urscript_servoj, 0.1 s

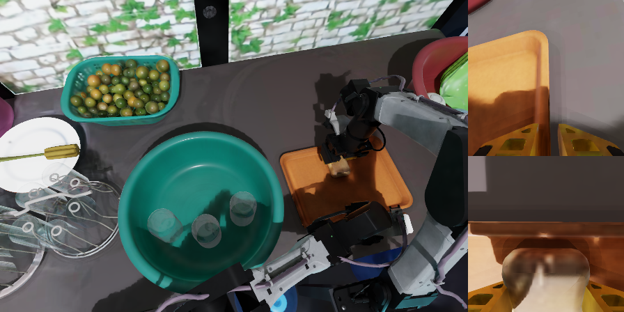R joints -7 115 79 -58 -2 -7, 349 -344 24, -6 6 -100, 0 -100 -6, 46. L joints -75 160 132 -3 2 21, 177 -384 17, 19 -83 -53, -95 -2 -30, 12. Camera 103 9 700, 42 -9 -90, -21 -98 0
servoj([-0.1206, 2.0091, 1.3847, -1.0134, -0.0401, -0.1244]) # right
rq_move(130) # right
servoj([-1.3121, 2.7974, 2.2996, -0.0591, 0.0372, 0.3738]) # left
rq_move(222) # left

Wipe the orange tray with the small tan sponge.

servoj([-0.2213, 2.0198, 1.4104, -1.0258, 0.0179, -0.2397]) # right
rq_move(147) # right
servoj([-1.3139, 2.7949, 2.2849, -0.0584, 0.0373, 0.3872]) # left
rq_move(238) # left
